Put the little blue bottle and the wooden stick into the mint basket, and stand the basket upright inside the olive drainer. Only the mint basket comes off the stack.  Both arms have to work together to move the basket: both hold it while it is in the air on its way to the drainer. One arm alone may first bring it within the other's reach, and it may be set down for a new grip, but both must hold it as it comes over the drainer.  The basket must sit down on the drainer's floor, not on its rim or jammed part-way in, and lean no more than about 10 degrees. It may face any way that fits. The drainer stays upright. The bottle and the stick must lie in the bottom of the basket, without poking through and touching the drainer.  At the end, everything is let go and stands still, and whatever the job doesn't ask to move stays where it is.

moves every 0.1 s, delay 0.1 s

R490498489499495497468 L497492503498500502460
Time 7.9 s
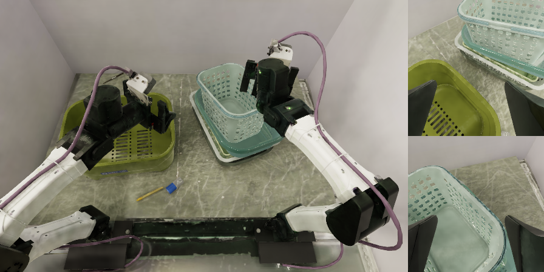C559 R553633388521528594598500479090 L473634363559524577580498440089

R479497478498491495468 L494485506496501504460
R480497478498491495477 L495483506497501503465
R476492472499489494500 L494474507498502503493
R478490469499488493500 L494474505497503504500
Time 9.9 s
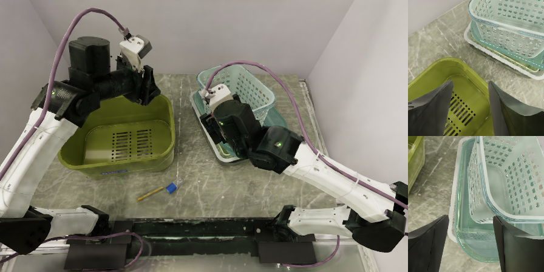C559 R517637351472546584582466546058 L468619369556542571579499439045

R473525480496472488500
R471525480496472489500 L500502500
R469526481496472489500 L500502500
R468528481496471489500 L500502500
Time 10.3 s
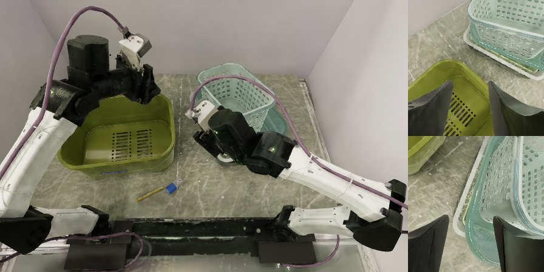C559 R511646346460556573563459566058 L468618369557542571578500438045

R468529481496471489500
R469529480496471489500
R468527480496471489500
R468527480496471490500
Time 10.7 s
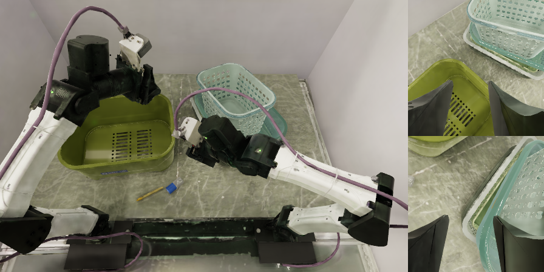C559 R505656341452566558539457581058 L468618369557542571578499438045

R468528480495471489500
R469528479495471490500
R469527478495471490500
R470524478495471490500
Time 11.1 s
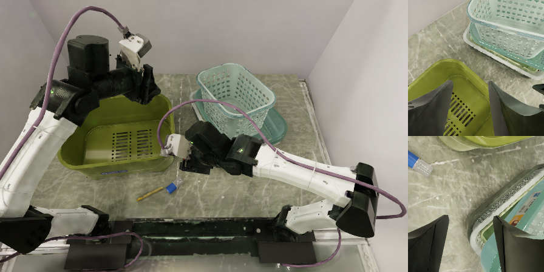C559 R498667337450576541513459590058 L468618369557542571578499438045

R470522478495471490500
R469520478495470491500
R468518478495470491500
R470517478495471492500
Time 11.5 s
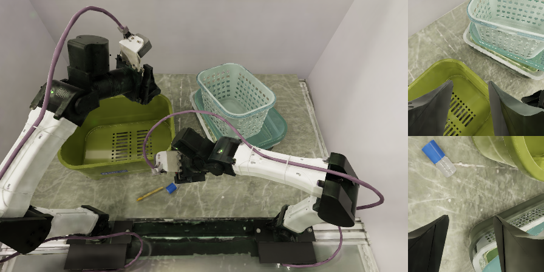C559 R491678332453585524485466593058 L468618369557542571578499438045

R473515480495473493500
R478510482496478494500
R481506484496481496500
R482503485497483497500
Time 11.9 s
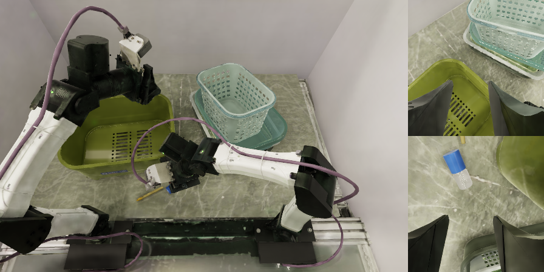C559 R486685328459591510462473589058 L468618369557542571578499438045

R483502486497485498500
R485501488497487498500
R487500489497489498500
R487499489497490499500
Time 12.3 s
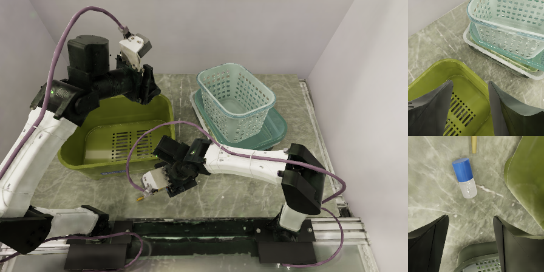C559 R483688326462592504451477584058 L468618369557542571578499438045

R488499489497490499500
R488500488497490499500
R488498489497492499500
R490496491497494500500
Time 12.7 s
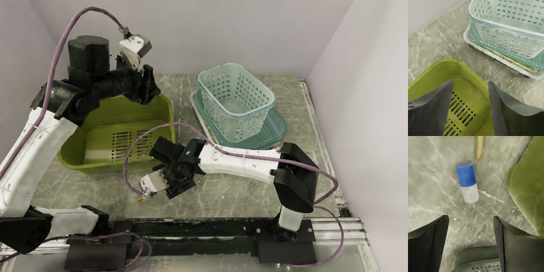C559 R482690325465594500446479581058 L468619369556542571578499438045

R491494492498495501500
R492493492498496502500
R492493493498496502500
R492493493498497502500
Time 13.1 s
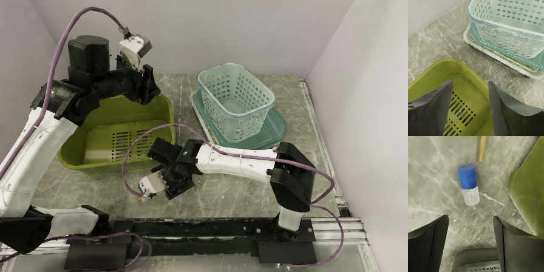C559 R481691325466594499444480580058 L468619369556542571578499438045

R493493493498497502500
R496496495
R499499497
hold
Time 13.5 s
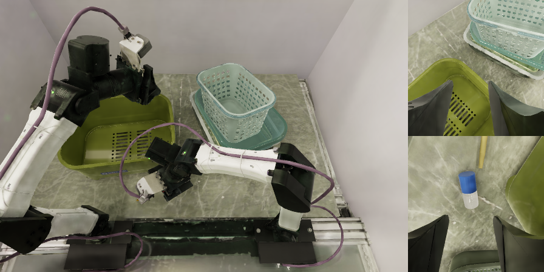C559 R479689323464593497442480579058 L468619369556542571578499438045

hold
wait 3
R499511503501501499500
R497521504502502498500
R496533506502503497500
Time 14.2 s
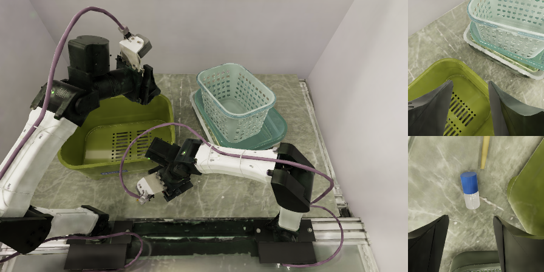C559 R479690323465594496441481579058 L468619369556542571578499438045

R495542508503504496500
R497545508504505496500
R500546508504506496500
R502539506504505497500
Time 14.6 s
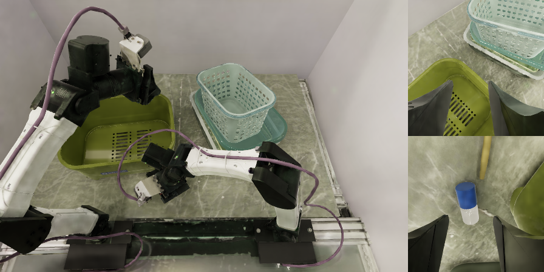C559 R476700324468595497441483579058 L468619369556542571578499438045

R502531506504505499500
R503522505503504500500
R503517504503503500500
R504513503502503500500
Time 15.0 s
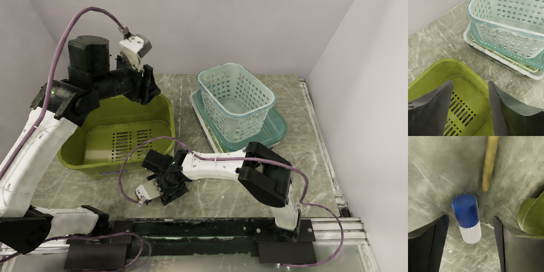C559 R476708325469595499443482580058 L468619369556542571578499438045

R506511502502503499500
R508510501502503498460
R508510501502503498460
R508510501502503498460
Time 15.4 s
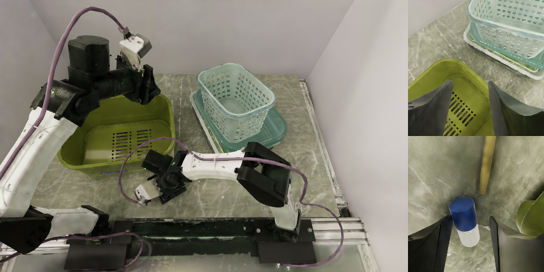C559 R475709325468595499443481580038 L468619369556542571578499438045

R508510501501503498473
R509509501501502498473
R509509501500502498473
R509498501500502498490
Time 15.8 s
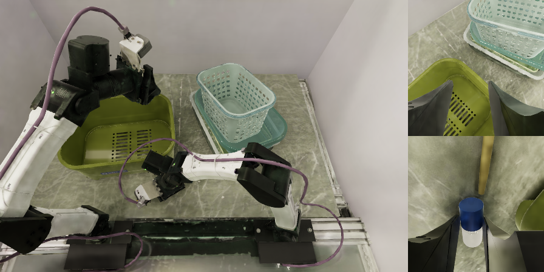C559 R475709325467595501444480580027 L468619369556542571578499438045

R509487501500502497490
R513470502500504498490
R517453505500507499490
R522434510500512502490
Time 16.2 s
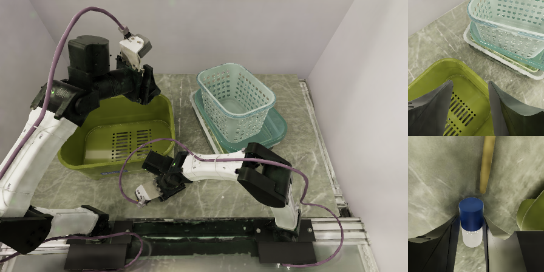C559 R477708325470595500444482581027 L468619369556542571578499438045

R522418517502517507490
R516431517502515508490
R523433519502519508490
R529436519501521506490
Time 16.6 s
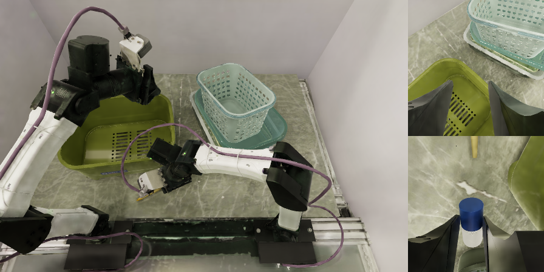C559 R482691327466594505454479586027 L468619369556542571578499438045

R537430521501526506490
R540418525502528509490
R530434519502522508490
R532436516502521508490
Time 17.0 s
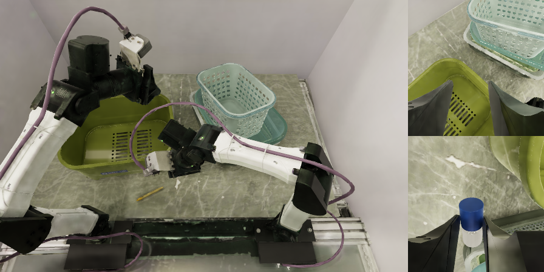C559 R490675333462592513475477594027 L468619369556542571578499438045

R534439515501522507490
R540433518500526507490
R543421521501528509490
R535437515502522508490
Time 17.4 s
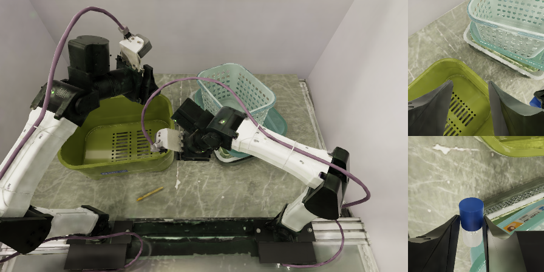C559 R498660338460589521496476597027 L468619369556542571578499438045

R536440511501521507490
R540443510500522506490
R543437518500526506490
R547436525501528507490
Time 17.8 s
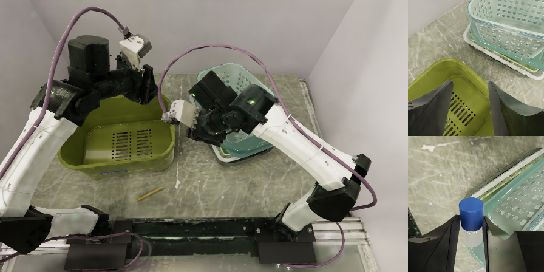C559 R506641343458585530518475595027 L468619369556542571578499438045

R545458528499526505490
R542479529496524502490
R535492526496520501490
R530497530497517501490
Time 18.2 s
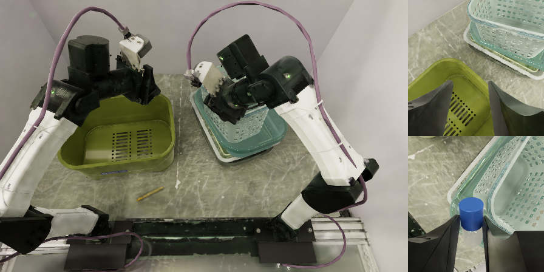C559 R518628353461582542543476587027 L468619369556542571578499438045

R527499533499516502490
R528499537500516503490
R521497529501512503490
R518496531502511504490
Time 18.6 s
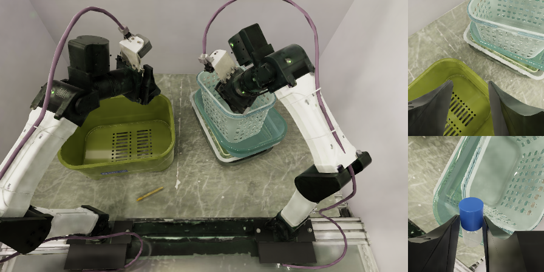C559 R527631363470585544557479580027 L468619369556542571578499438045

R516495533503511505490
R519496540504513506490
R517495535504512505490
R515495534504511505490
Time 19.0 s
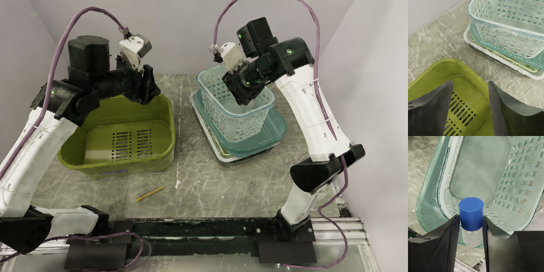C559 R533634372475585545566481573027 L468619369556542571578499438045

R511492530505509505490
R511491529505509505490
R512492526505508505490
R511492523505508504490
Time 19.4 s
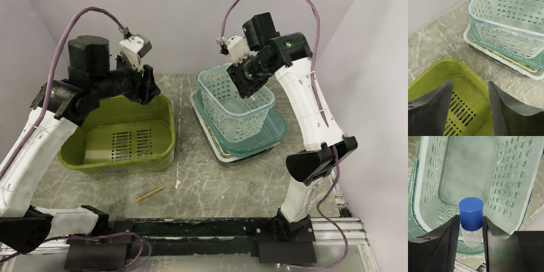C559 R536636380478585547572482567027 L468619369556542571578499438045

R507490515505505504490
R505488514505504504490
R505488514505504503490
R506488514505505503490
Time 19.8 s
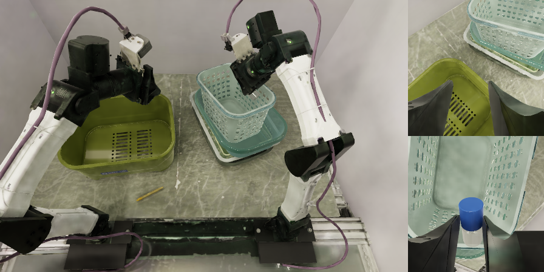C559 R539636384479585548575483564027 L468619369556542571578499438045

R507491513504505503490
R508492512503505503490
R509491512504505503490
R507490510504504502490
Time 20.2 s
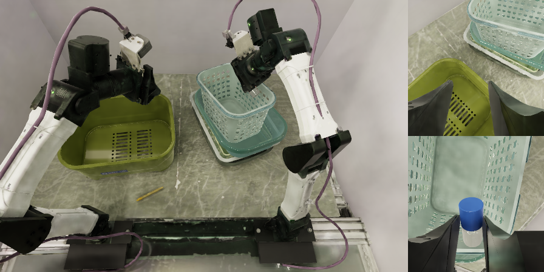C559 R539637387480585549577483561027 L468619369556542571578499438045

R506490506504503502490
R504489505504502502490
R504489505504502502490
R504489504504502502490
